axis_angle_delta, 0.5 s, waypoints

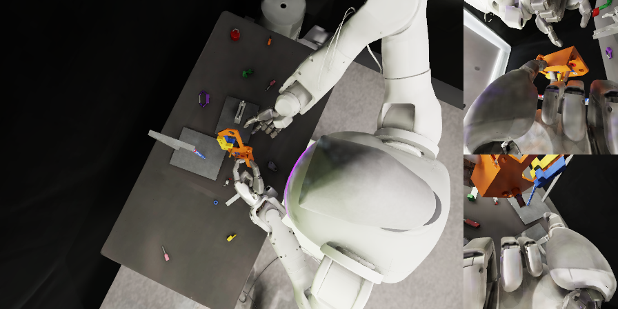R 361 -86 161, 48 81 -33, 52 4 86, 58, tips -60 -52 203, -58 -120 203, -29 -70 100, -9 -76 95, 8 -85 85. L 325 27 198, 33 -93 14, 90 27 -34, 14, tips -43 86 191, -41 107 191, -23 78 97, -4 79 90, 17 85 83. Camera 347 107 1089, 4 -9 -100, -90 -44 0

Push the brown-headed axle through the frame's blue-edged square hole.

right position: 0.1 -3.7 1.1; rotation: -0.09 -0.52 0.85 32.8; gripper: 6.1; thumb: 0.0 -0.1 0.0; index: 0.0 0.1 0.0
left position: 0.0 0.0 0.0; rotation: 0.07 -0.16 0.98 0.1; gripper: 0.0; thumb: 0.0 0.0 0.0; index: 0.0 0.0 0.0
